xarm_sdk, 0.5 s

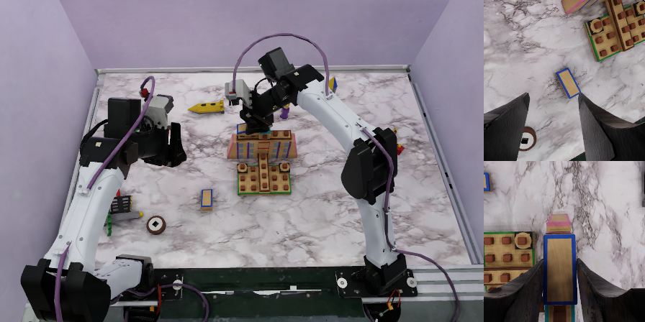R 399 27 155, 1 70 -72, 100 1 3, 31. L 279 210 209, 57 -44 -70, -37 -89 26, 49. Camera -166 52 944, 50 -1 -87, -1 -100 0
right.set_servo_cartesian([399.3, 26.5, 154.6, 177.6, -44.2, 92.4])
right.set_gripper_position(309)
left.set_servo_cartesian([279.4, 210.5, 208.5, 159.6, -41.9, -8.6])
left.set_gripper_position(485)

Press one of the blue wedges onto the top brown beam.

right.set_servo_cartesian([399.0, 27.5, 143.5, 179.6, -43.8, 91.2])
right.set_gripper_position(0)
left.set_servo_cartesian([279.5, 210.6, 208.7, 159.6, -41.9, -8.6])
left.set_gripper_position(490)
